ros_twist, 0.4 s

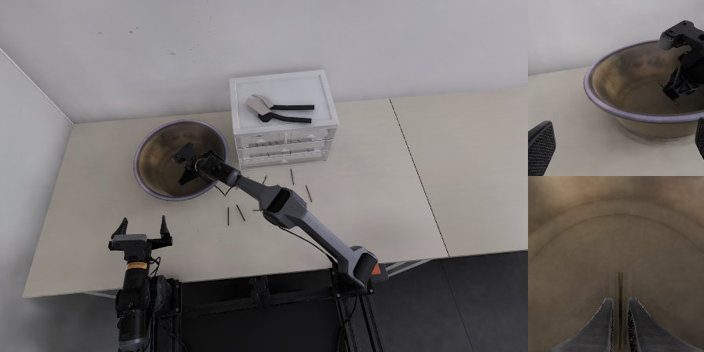R 432 217 50, 45 51 -74, 74 -68 -2, 10. L 182 307 191, 98 5 -20, 2 -99 -15, 99. Camera -115 -32 988, 46 -2 -89, -9 -100 -2

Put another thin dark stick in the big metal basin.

right_twist: {linear: {x: -0.023, y: -0.042, z: 0.053}, angular: {x: -0.18, y: 0.04, z: -0.10}}
right_gripper: {position: 0.024}
left_twist: {linear: {x: 0.000, y: 0.000, z: 0.000}, angular: {x: 0.00, y: 0.00, z: 0.00}}
left_gripper: {position: 0.099}
